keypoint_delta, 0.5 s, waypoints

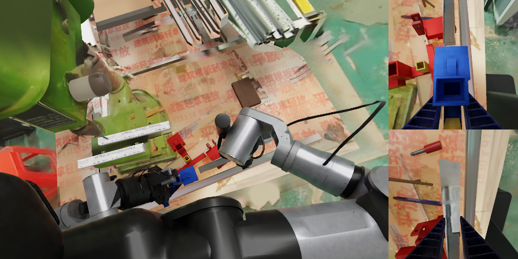R 71 745 127, 10 99 5, 38 1 -93, 27. L -144 754 38, 60 77 22, 36 -1 -93, 33. Camera 843, -11 95 29, 99 11 0

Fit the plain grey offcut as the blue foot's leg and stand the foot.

R500501498512500470491499521 L500500500488500531512499469
